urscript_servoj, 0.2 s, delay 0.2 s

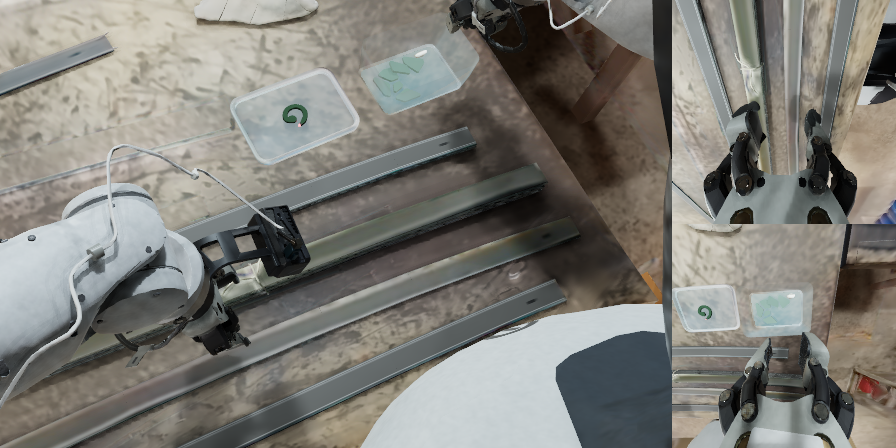R joints -14 -44 23 -77 -20 25 70, 582 -299 160, 41 2 -91, 6 -100 0, 38. L joints -3 -35 19 -118 23 -21 -48, 318 129 111, 2 -33 -94, -100 -3 -1, 57. Camera 70 195 859, 37 -27 -89, -39 -91 11
servoj([-0.2396, -0.7742, 0.4050, -1.3389, -0.3450, 0.4401, 1.2224]) # right
rq_move(174) # right
servoj([-0.0603, -0.6186, 0.3292, -2.0538, 0.4012, -0.3749, -0.8379]) # left
rq_move(134) # left

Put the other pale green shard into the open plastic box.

servoj([-0.0388, -0.5268, 0.3626, -2.1646, 0.4568, -0.3452, -0.8270]) # left
rq_move(131) # left
